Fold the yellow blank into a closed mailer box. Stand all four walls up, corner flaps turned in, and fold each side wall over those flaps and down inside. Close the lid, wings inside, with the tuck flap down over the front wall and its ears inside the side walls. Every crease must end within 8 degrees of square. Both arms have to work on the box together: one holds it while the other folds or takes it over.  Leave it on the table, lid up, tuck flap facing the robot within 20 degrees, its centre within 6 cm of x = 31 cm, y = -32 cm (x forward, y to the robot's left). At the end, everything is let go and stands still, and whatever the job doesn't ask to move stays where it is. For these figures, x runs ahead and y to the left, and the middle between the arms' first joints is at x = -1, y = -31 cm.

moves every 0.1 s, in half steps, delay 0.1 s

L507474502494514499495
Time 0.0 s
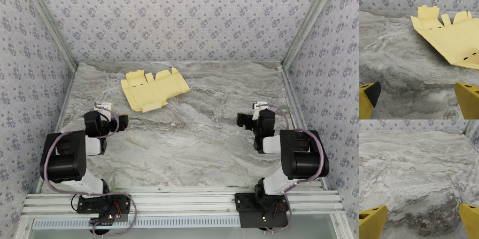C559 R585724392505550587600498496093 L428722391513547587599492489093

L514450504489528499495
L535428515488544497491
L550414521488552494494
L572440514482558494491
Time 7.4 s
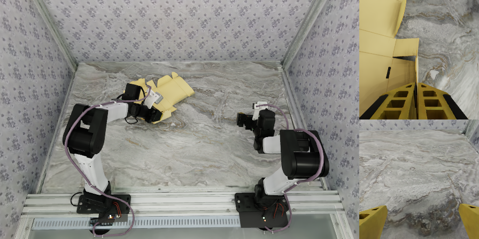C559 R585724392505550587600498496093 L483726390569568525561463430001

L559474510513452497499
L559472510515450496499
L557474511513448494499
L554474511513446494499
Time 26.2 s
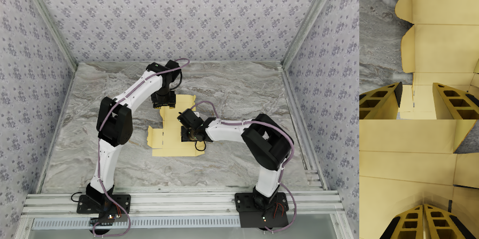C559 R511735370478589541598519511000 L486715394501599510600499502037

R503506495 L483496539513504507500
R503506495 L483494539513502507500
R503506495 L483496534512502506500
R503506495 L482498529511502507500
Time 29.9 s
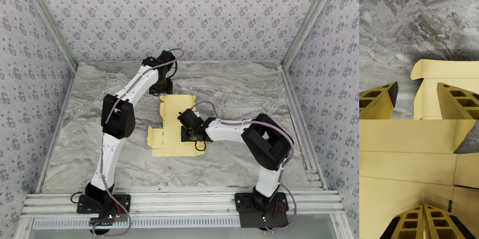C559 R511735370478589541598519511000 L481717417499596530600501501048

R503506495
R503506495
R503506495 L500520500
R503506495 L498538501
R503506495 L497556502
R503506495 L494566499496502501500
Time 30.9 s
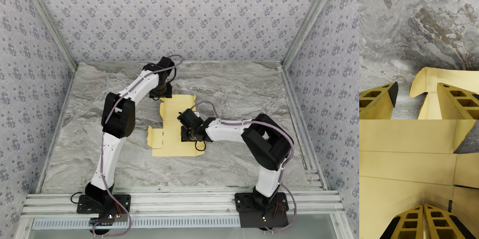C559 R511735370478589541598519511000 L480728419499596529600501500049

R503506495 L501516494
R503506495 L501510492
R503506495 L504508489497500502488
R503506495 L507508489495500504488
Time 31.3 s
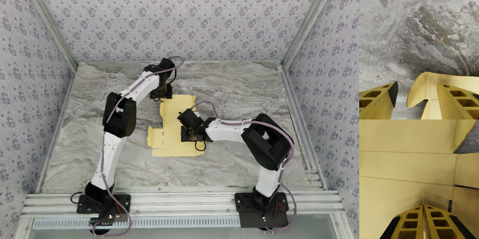C559 R511735370478589541598519511000 L480729420499596529600501500046

R503506495 L511508488495498507477
R503506495 L514506489496498508484
R503506495 L514498489497498510478
R503506495 L518492484497498512486
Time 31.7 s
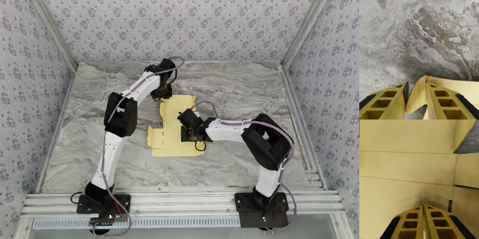C559 R511735370478589541598519511000 L481731421497595530600503500018

R503506495 L516492482497498510486
R503506495 L511496481496496508494
R503506495 L504500482495496507500
R503506495 L504500482494496505500
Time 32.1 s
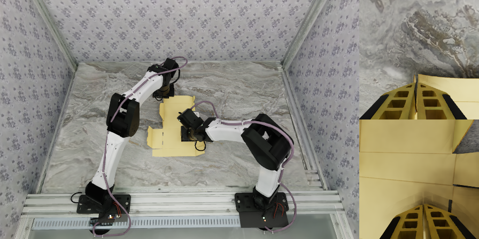C559 R510735371478588541597519511000 L482730421495595531600505500000

R503506495 L504500482494496505500
R507476492507504502514 L504500482494496505528
R510446490519510505510 L504500482495498504528
R513434490522512505507 L503502485496498501519
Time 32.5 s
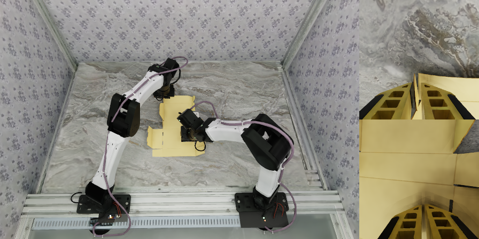C559 R510735370477588542597520512006 L482730420493595530600507501018

R525410490529518508507 L503494490
R522384495537522514508 L501488494
R519382498536520517505 L500484497
R528382488542522520510 L504450489
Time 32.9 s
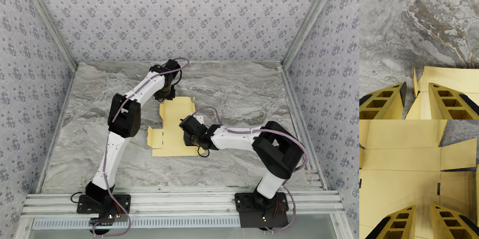C559 R514729365480584551598519509017 L483730418492596527600508502027

R543390474543526519510 L508412481
R552412459546528520515 L503398462504504492493
R544422462549528523510 L494396444502506483493
R539438472544528524505 L485400436501506479500
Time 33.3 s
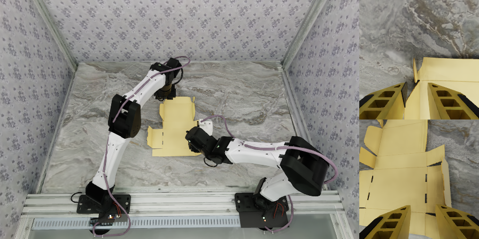C559 R522721355481573566598520505035 L482725413491597524600509501021

R528460480544528526510 L498410430503506472493
R514472486545528531510 L516430426505506468493
R509484485545528531506 L525450422504508466500
R498468501538524531500 L536460426506508462494
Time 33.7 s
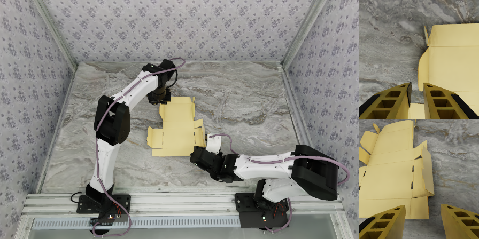C559 R527724348485564576598520503044 L479717401495598520600505500014

R490456516528520529500 L550462427506508459494
R486446524521516529500 L552462428508508458500
R485450520516512523500 L555474431508506458492
R487458516513508520500 L555486431508506458492
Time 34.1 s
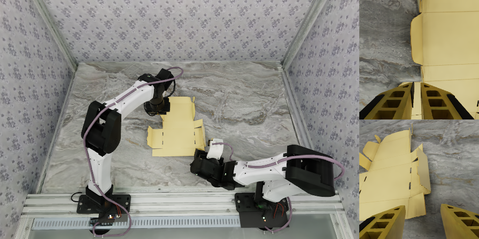C559 R528725347486555582597526499045 L481718385506598517600494498000

R490460513511508517500 L556494438508506458500
R489464512510506515500 L552510459510504464500
R491470507507504512500 L546514481511504468500
R489476506505502509500 L542516498513502474500
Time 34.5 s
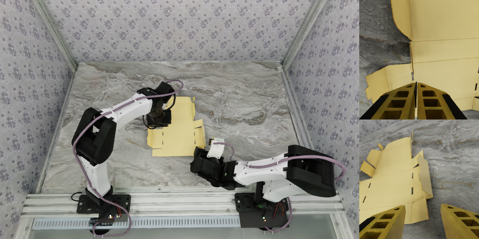C559 R528722349486552584595530497045 L484723375514598514599487497000

R490484503502500506500 L537512504513502477500
R491490502 L534508504513504477500
R493494501 L529500505509504480500
R496496501 L527500504508504481500
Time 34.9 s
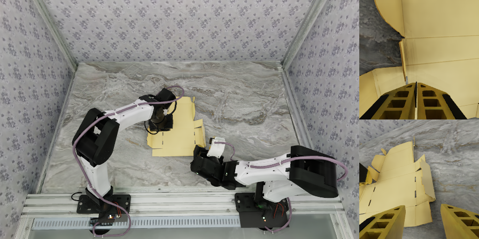C559 R527720349486550585595532497045 L486728374517597517599484497000

R496498501 L525498506506504482500
L522504503506504485500
L520510499504504486500
L519514498503506485500
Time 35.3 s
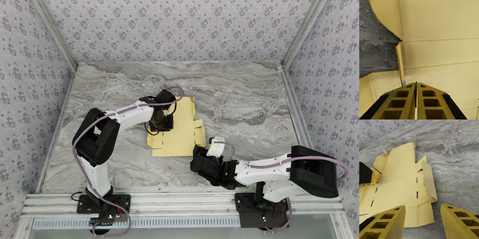C559 R527719349485550586594533497045 L487729375518596519598482497000

L519516498503506488500
L519514498503506488500
L517508499503504488500
L516506498501504489500
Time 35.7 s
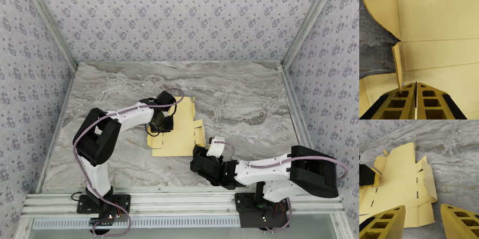C559 R526719349485550586594533497045 L487731375519596520598481497000

L516502498501504489500
L516502498501506489500
L516502498501506489500
L516502498501506489500
L516500498501504489500
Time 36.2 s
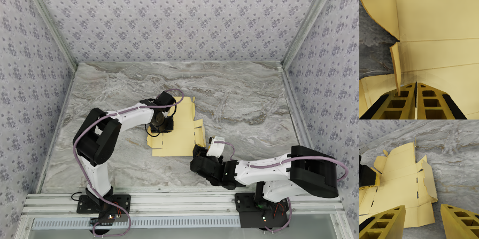C559 R526719349485550585594533497045 L488732374521596520598480497000

L512498498501504492500
L508496501501504494500
L504494502
L501494502
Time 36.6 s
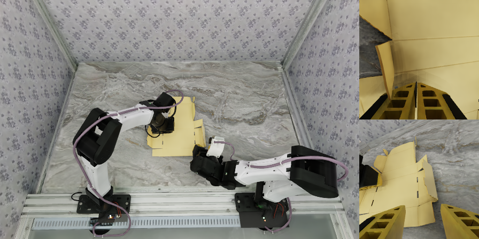C559 R526719349485550585594533497045 L489732374524595519597476496000

L498496501
L498496501
L498496501
L498496501
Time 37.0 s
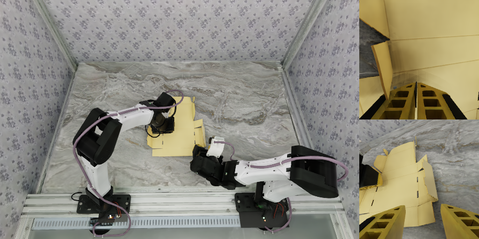C559 R526720349485550585594533498045 L490732374525595519597476495000

L498496501
L498496501
L498496501
L498496501
L498496501
L498496501
L498496501
L498496501
L498496501
hold
R502510499501498504500 L502506499
R503518500502498509500 L505514496
R499536498502498506500 L503520498
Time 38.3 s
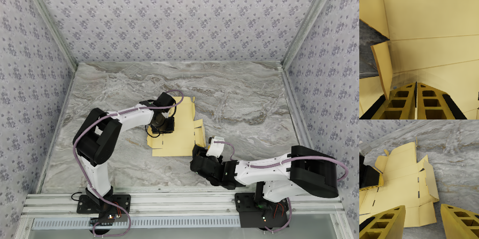C559 R526719349483549585594535498045 L490732374525595519597476495000

R496556495 L503524498
R491562495 L503524498
R488558494 L503522498
R492536493 L503520498
